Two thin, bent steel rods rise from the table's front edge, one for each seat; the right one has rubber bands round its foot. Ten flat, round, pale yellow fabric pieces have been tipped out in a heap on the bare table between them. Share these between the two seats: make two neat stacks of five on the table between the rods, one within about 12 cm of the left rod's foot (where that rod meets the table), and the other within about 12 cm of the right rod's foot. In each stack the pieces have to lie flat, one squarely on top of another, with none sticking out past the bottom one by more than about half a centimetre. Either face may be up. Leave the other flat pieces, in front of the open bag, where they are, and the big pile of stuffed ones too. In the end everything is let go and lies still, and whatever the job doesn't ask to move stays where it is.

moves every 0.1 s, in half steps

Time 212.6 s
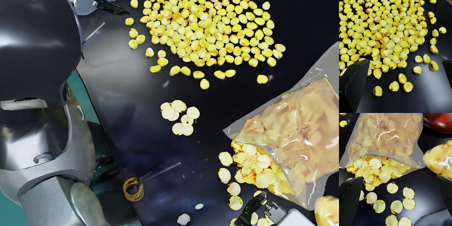C571 R554633246556560558572501430082e495628217 L479635363582558501503497400082e422635341

L510508483509516504460
L519514467516532507460
L528522447527552514474
L533524436530562516494
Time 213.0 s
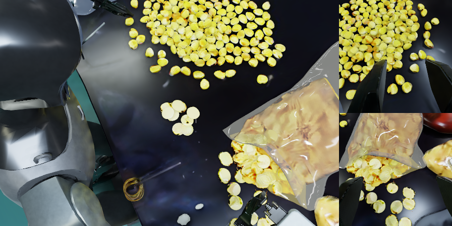C571 R554633246556560558572501430082e495628217 L482638357577563491484506402042e422634341

L537526429534566517500e491470520
L537526427535568516500e497462527
L538528425532568517500
L539526428531568514500
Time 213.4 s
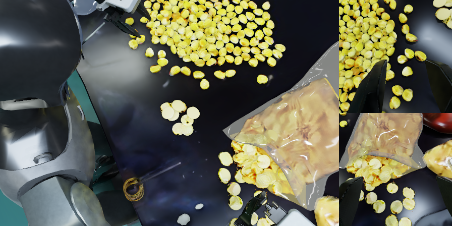C571 R554633246556560558572501430082e495628217 L489642345564574477445522419042e423628346

L537528429532566517500
L534532430531566518500
L531534431531564518500
L528538434530564520500
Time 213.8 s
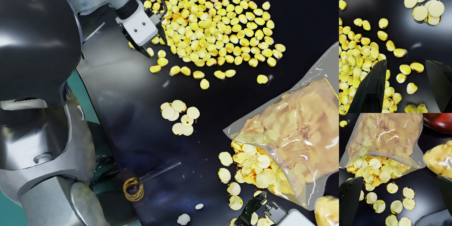C571 R554633246556560558572501430082e495628217 L496645333546584470417530454042e434621352

L527540435532564521500e588466518
L525544439533562524500
L521548439535562525500
L522548442536562523500
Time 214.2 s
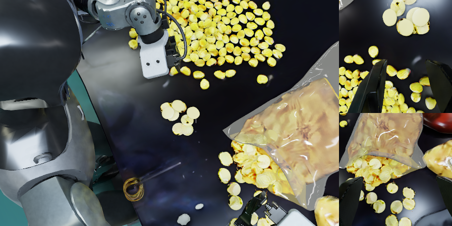C571 R554633246556560558572501430082e495628217 L502651320525593473403525496042e452617353

L526542448537562521500
L528540451537562519500e601476462
L532540453538562517500e596470453
L531542455538562517500
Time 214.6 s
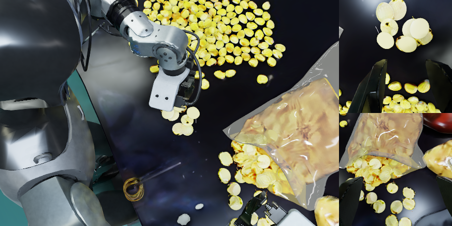C571 R554633246556560558572501430082e495628217 L508657309507599487408511539042e470614346

L523538464530550516500
L521526483525536509500
L516510498514518502500
L513498499505508498500e512480492
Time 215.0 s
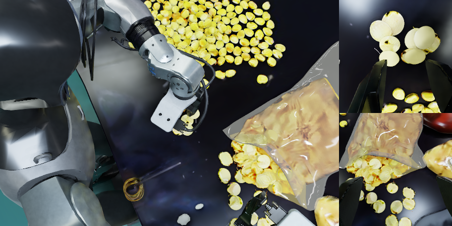C571 R554633246556560558572501430082e495628217 L510663305498600499418499557042e478614339

L510492502e507480499
L508490497
L506492496
L509490495
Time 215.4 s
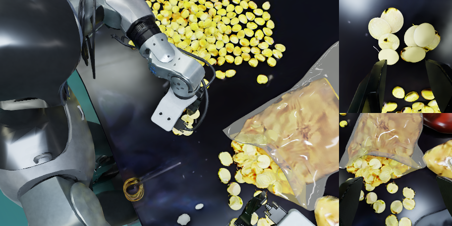C571 R554633246556560558572501430082e495628217 L510663305498600500418499558042e478612339

L508490497
L506492496
L503496497
hold
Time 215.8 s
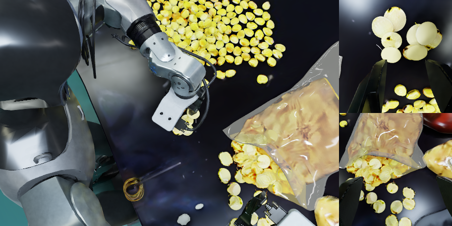C571 R554633246556560558572501430082e495628217 L511662305499600499418500558042e478612339

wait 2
L510512502500514500500
L520526505500526500500
L532542508502542501500
L534554511504548502500e519502471
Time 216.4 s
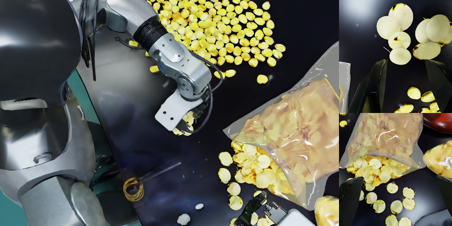C571 R554633246556560558572501430082e495628217 L515666304500600498430502571042e480612337

L527550514504542502500e518502475
L514542517504532502500
L503532512504518502500
L498528510504508502500
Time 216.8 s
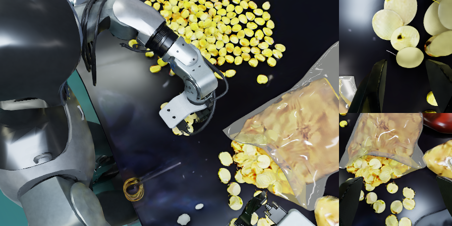C571 R554633246556560558572501430082e495628217 L518672305500600498443501582042e482613333

L496524509
L497520507
L498516505
L498514505
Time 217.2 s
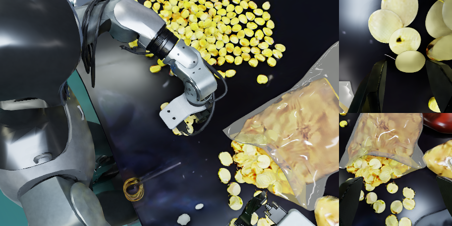C571 R554633246556560558572501430082e495628217 L518675305500600498443501582042e482614332

L495510506
L495508506
L495506506
L497506507
L497506507
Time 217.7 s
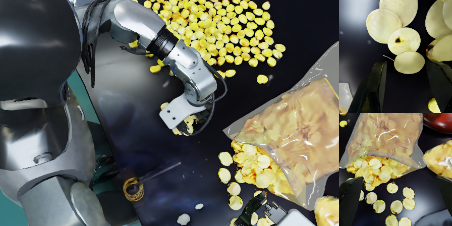C571 R554633246556560558572501430082e495628217 L518675305500600499443501582042e482615332

L498504505
L498502504
hold
hold
L499502502500500500483
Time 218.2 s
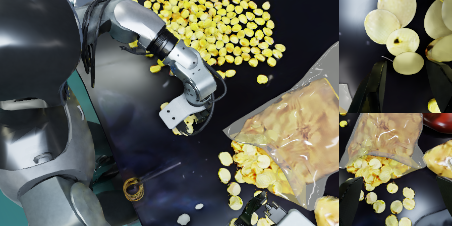C571 R554633246556560558572501430082e495628217 L518676306499600499443500582039e482615332

L499502502500500500483
L498502499500500500491
L498502499500500500493
L500502500500500500493
L500502500500500500493
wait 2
L498488499
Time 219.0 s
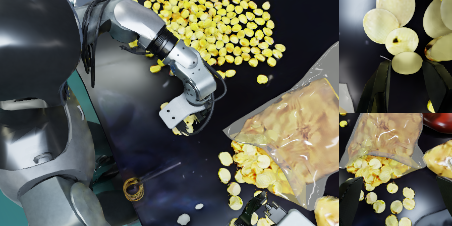C571 R554633246556560558572501430082e495628217 L518676306500600499444500583034e482614333

L498474499
L470464513
L445460519496504498490
L410466530496506498490
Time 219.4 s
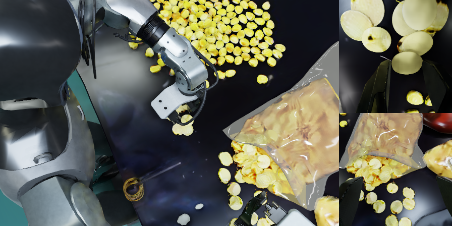C571 R554633246556560558572501430082e495628217 L511671312499600501443499582033e476612340

L391476528496510498490
L383482535496512498490
L381488536496514498490
L380496538496514498490
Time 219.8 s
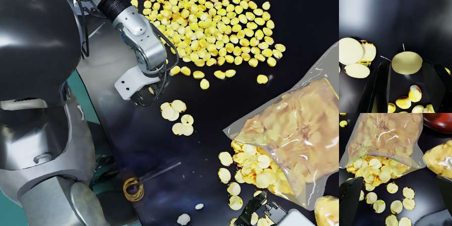C571 R554633246556560558572501430082e495628217 L490669322499600501444499583033e459607352

L380500538496514498504
L382506539496514498500
L381512541496514498490
L406518528496514498490
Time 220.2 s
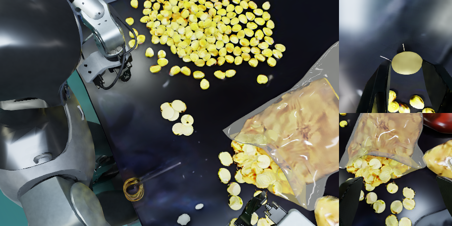C571 R554633246556560558572501430082e495628217 L469671332500600501446499584033e439601356

L429520516496514500490
L463520503496510500490
L482518501497504501504
L494516495
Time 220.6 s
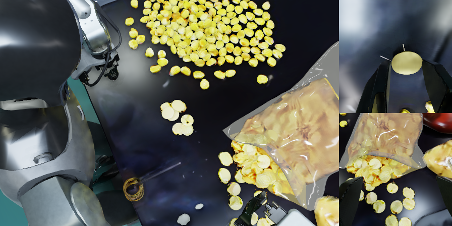C571 R554633246556560558572501430082e495628217 L463674334501600499451501587033e433598355

L495512498499500502490
L496508498
L496506498
L495504498
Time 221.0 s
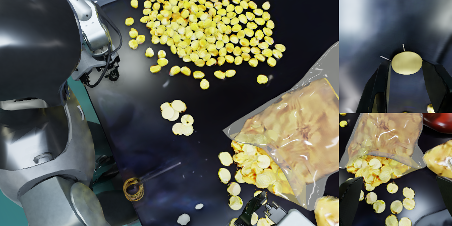C571 R554633246556560558572501430082e495628217 L463675334501600500451501587033e434599355

L495504498499500502504
L495502498
L495502498499500502490
L495502498
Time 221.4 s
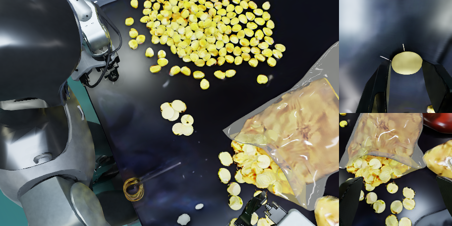C571 R554633246556560558572501430082e495628217 L463675334501600499451501587033e434599355

L496502498
hold
L499500497500500500504
hold
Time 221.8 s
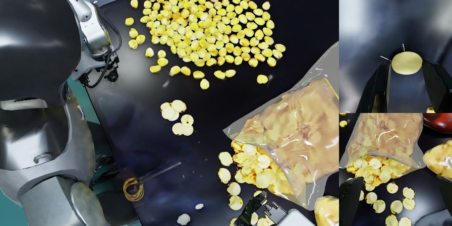C571 R554633246556560558572501430082e495628217 L463675333500600499451501587033e434599355

L500500500500500500490
hold
hold
L502500501500500500514
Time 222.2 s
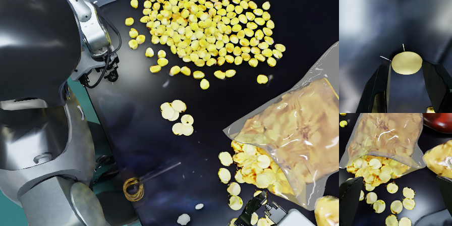C571 R554633246556560558572501430082e495628217 L463675333500600499451501587035e434599355

L500500500500500500509
L500500500500500500505
hold
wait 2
L500486500
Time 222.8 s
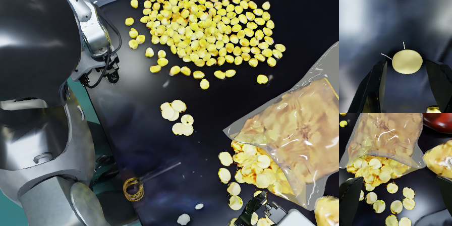C571 R554633246556560558572501430082e495628217 L463675334501600500451501587042e434599355

L500474500
L530464483
L561464466497500503500
L595470451494500504500
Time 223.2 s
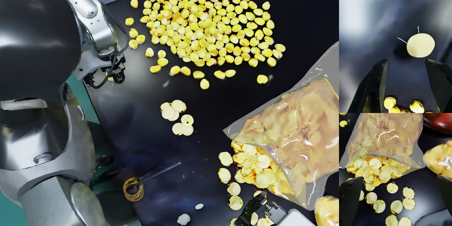C571 R554633246556560558572501430082e495628217 L470670330500600499453501588042e439600355

L613476450496496505500
L625480447496494505500
L628482450498490504500
L631482452498490504500
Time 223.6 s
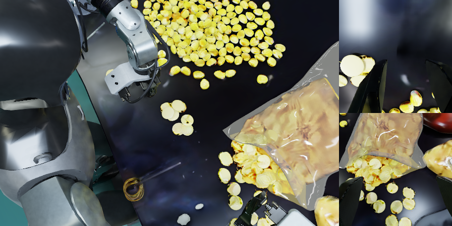C571 R554633246556560558572501430082e495628217 L491668319497600497454501589042e461606352

L634480451497490501500
L611480462497492501500
L586480475498492499500
L548484491498494499500
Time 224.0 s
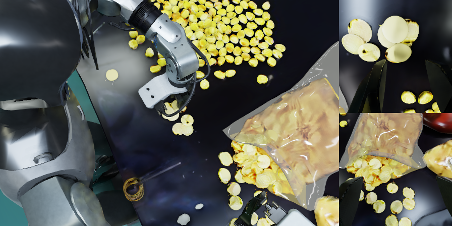C571 R554633246556560558572501430082e495628217 L507666312495600497452500588042e475608343

L527486494
L512488497
L511488494
L511486494
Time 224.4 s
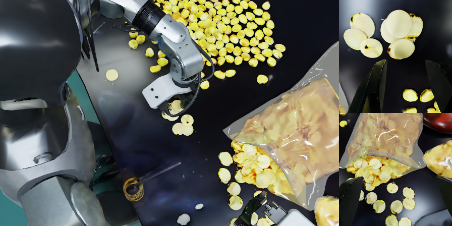C571 R554633246556560558572501430082e495628217 L509666312494600496451500587042e476608342

L511486494
L508490497
L503494497
hold
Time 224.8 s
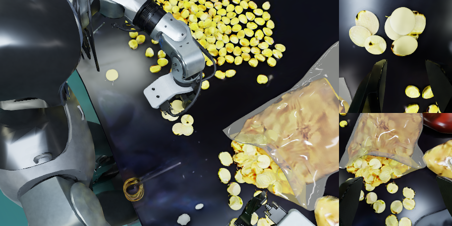C571 R554633246556560558572501430082e495628217 L510665311495600495451502587042e476608342

hold
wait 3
L497520501489498504500
L494540499478498510500
L492546499475498511500
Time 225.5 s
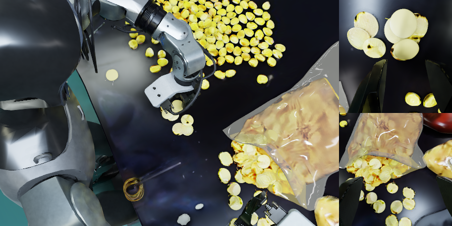C571 R554633246556560558572501430082e495628217 L509669311492599488450506586042e476610342

L495540498478500510500
L495530498487500505500
L495528498492500503500
L495520498
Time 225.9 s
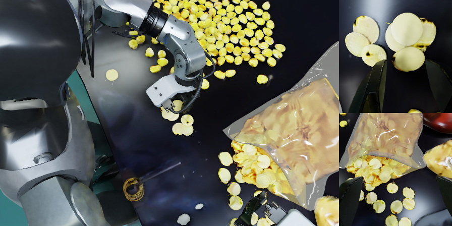C571 R554633246556560558572501430082e495628217 L509673310490597479449513585042e476614341

L495518502
L495512502
L495510502
L496508500
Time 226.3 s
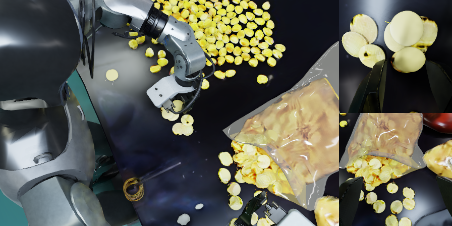C571 R554633246556560558572501430082e495628217 L509674310490597479449513585042e476614340

L494508499
L493508501
L493506501
L497504503
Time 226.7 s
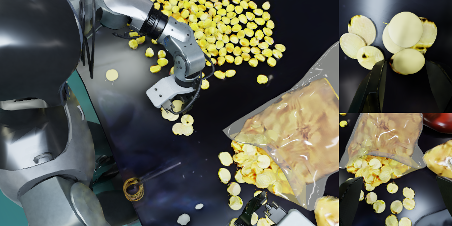C571 R554633246556560558572501430082e495628217 L509675311490597480449512585042e476615340

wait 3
L498502499
hold
L498504499502500501484
L498502499502500501484
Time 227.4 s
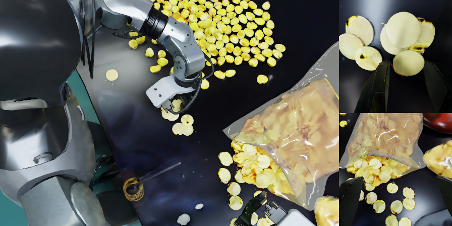C571 R554633246556560558572501430082e495628217 L508675311489597480449512585033e476615340

L501502498500500500491
L499502497500500500495
L501502498498500499495
L502502496498500499495
L501502498500500500505
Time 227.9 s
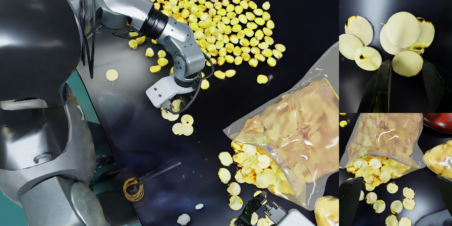C571 R554633246556560558572501430082e495628217 L508675311489597480449512585032e476614340

hold
L501488498
L502474501
L473464516503500499500
L444460527504500495500
